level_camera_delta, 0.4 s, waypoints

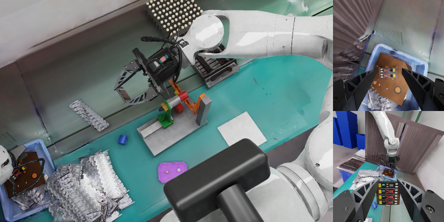R -104 777 344, -82 35 -46, -56 -25 79, 42. L -472 1001 207, -24 95 19, 70 3 72, 69. Camera 1071, 0 93 36, 100 0 0

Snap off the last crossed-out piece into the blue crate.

R499496498573466525488 L537431551492546519501
